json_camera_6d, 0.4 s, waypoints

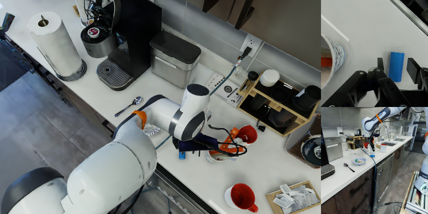R 115 185 870, 1 70 72, -100 3 -2, 42. Camera 944, 0 -45 -89
{"arm": {"position": [0.115, 0.185, 0.870], "rotation": [0.041, 0.715, -0.698, -0.999, 0.033, -0.025], "gripper": 0.042}}

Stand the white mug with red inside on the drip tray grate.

{"arm": {"position": [0.168, 0.204, 0.790], "rotation": [0.265, 0.765, -0.587, -0.964, 0.202, -0.173], "gripper": 0.042}}
